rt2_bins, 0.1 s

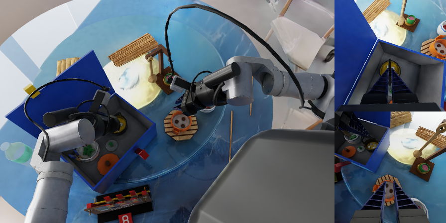R 393 -267 139, 58 28 -76, 43 -90 0, 22. L 541 -85 109, 27 -59 -76, -91 -41 -1, 10. Camera 161 37 825, 31 -34 -89, -74 -67 0

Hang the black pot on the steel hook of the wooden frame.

0 128 128 128 128 128 128 200 128 128 128 127 127 128 197
